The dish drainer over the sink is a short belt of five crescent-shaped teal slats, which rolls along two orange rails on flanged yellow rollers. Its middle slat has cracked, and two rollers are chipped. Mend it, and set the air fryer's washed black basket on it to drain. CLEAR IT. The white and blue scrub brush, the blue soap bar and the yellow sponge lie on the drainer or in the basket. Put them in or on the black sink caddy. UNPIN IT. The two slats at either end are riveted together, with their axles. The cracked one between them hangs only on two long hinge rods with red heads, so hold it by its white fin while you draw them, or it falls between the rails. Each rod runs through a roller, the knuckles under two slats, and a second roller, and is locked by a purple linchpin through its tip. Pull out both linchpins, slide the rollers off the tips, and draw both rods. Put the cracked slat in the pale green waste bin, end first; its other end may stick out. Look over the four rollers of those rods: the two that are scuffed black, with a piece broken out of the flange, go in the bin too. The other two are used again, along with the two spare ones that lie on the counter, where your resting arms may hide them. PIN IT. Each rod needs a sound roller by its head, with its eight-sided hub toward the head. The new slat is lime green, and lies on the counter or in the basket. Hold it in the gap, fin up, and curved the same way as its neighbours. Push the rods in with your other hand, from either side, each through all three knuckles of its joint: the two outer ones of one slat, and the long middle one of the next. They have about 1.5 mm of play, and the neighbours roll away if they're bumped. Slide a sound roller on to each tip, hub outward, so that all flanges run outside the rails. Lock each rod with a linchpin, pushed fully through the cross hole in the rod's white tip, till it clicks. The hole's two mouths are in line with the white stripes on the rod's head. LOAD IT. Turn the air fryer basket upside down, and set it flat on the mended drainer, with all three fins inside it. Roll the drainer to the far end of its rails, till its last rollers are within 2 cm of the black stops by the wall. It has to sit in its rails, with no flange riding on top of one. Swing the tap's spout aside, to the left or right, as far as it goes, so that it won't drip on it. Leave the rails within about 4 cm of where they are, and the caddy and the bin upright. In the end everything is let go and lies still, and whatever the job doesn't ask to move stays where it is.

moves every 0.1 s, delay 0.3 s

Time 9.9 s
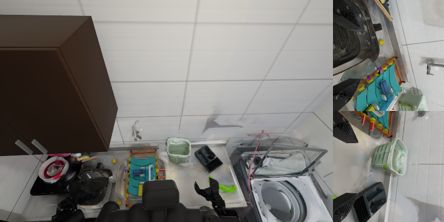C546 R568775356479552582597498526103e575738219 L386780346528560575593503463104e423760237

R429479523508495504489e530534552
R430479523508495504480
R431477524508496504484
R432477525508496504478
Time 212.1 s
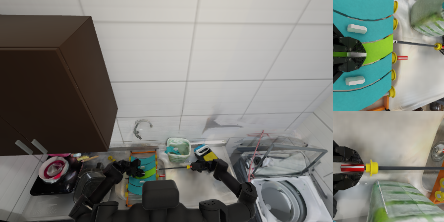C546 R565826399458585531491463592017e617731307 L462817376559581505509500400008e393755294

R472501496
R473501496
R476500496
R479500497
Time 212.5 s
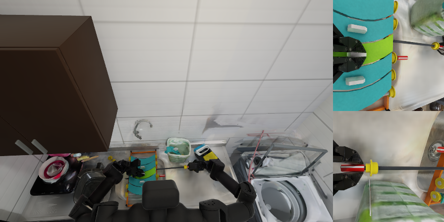C546 R557826398458586531491463592017e616732308 L462817376559581505509500400008e393755294

R479500497
R479500497
R479500497
R478500497
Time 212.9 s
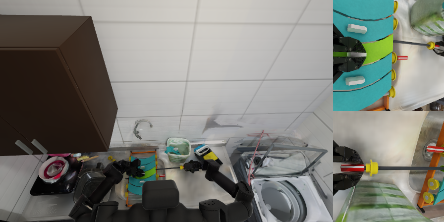C546 R549826397458586531491463592017e614734309 L462817376559581505509500400008e393755294

R478500497e492512501
R480500498e492512501
R481500497
R484500498
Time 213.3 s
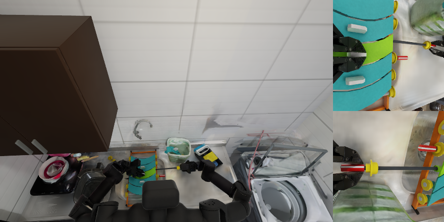C546 R542826397458586531491462592017e612737310 L462817376559581505509500400008e393755294

R486500498
R487500497
R487500498
R486500498
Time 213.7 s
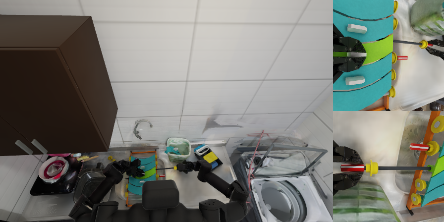C546 R537827396458585531491462592017e610740310 L462817376559581505509500400008e393755294

R486500498
R486499498
R486499498
R486500498
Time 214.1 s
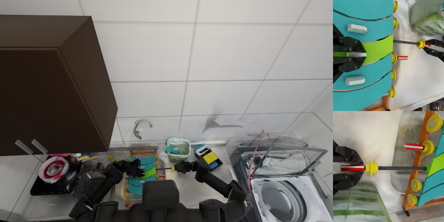C546 R532827396458585531491462592017e608741311 L462817376559581505509500400008e393755294

R487500498
R491499499
R495499499
R498500499
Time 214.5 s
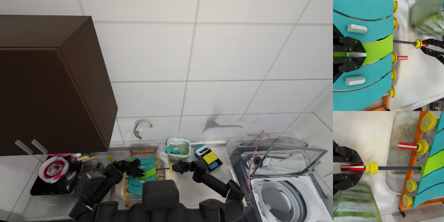C546 R527827395458585531491462592017e607743312 L462817376559581505509500400008e393755294

R498500499
R498500499
R498500499
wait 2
R495500499
R490500499
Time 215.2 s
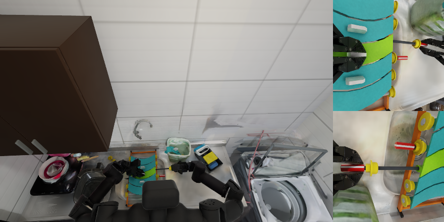C546 R527827395458585531491463592017e606743313 L462817376559581505509500400008e393755294

R488500499
R489500499
R490500499
R490500499
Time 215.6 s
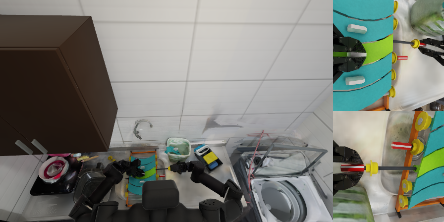C546 R524827395458585531491462592017e605744313 L462817376559581505509500400008e393755294

R489500499
R489500499
R490500499
R490500499
